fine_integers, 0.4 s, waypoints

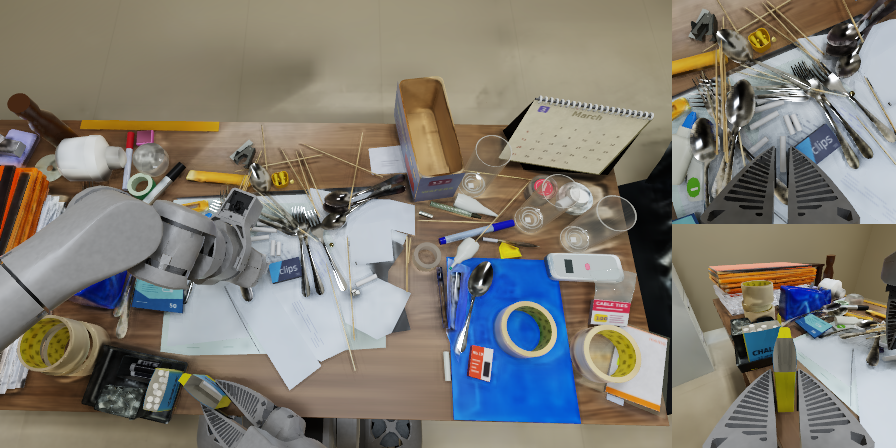R 381 125 48, 44 77 -47, 86 -50 0, 30. L 609 84 35, 20 -7 -98, -35 -94 0, 16. Camera 404 -78 812, 34 2 -94, 3 -100 -1
38073,12517,4807,-20123,-11557,-12102,3011,60930,8372,3490,30408,-5447,3206,1553

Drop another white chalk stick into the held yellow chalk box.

38066,12504,4786,-20115,-11571,-12106,2839,61249,8249,1938,30398,-5434,3237,1712
